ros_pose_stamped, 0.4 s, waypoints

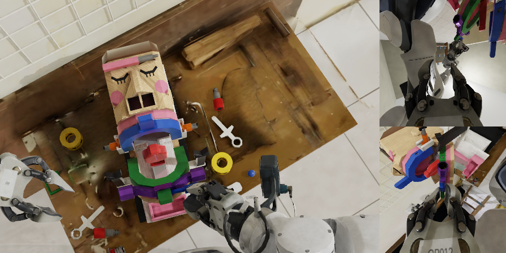R 286 -32 246, 61 49 -62, -71 -1 -71, 10. L 308 166 339, -45 -71 -55, 82 -57 5, 35. Camera 175 1 1114, 25 -6 -97, -25 -97 0
right_pose: {position: {x: 0.2857, y: -0.0323, z: 0.2460}, orientation: {x: -0.703, y: 0.562, z: -0.096, w: 0.425}}
right_gripper: {position: 0.0102}
left_pose: {position: {x: 0.3078, y: 0.1664, z: 0.3389}, orientation: {x: 0.785, y: 0.398, z: -0.409, w: 0.242}}
left_gripper: {position: 0.0353}

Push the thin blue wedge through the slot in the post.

right_pose: {position: {x: 0.2855, y: -0.0198, z: 0.2458}, orientation: {x: -0.703, y: 0.562, z: -0.096, w: 0.425}}
right_gripper: {position: 0.0000}
left_gripper: {position: 0.0359}
